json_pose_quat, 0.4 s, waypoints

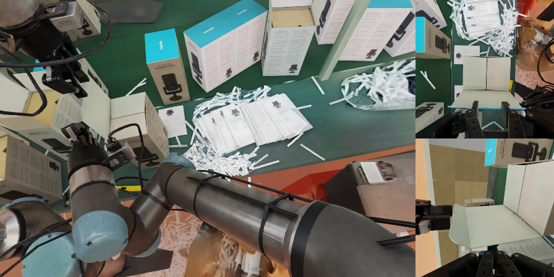R 292 390 305, 74 62 -25, -19 -16 -97, 1. L 359 378 377, 0 0 -100, -94 -34 0, 41. Camera 77 2 749, 44 16 -88, 18 -98 -9
{"right": {"position": [0.292, 0.390, 0.305], "rotation": [0.555, -0.716, 0.335, -0.258], "gripper": 0.001}, "left": {"position": [0.359, 0.378, 0.377], "rotation": [0.001, 0.819, -0.574, 0.001], "gripper": 0.041}}

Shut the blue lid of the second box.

{"right": {"position": [0.292, 0.392, 0.302], "rotation": [0.554, -0.718, 0.335, -0.257]}, "left": {"position": [0.362, 0.370, 0.348], "rotation": [0.002, 0.819, -0.574, 0.003], "gripper": 0.042}}
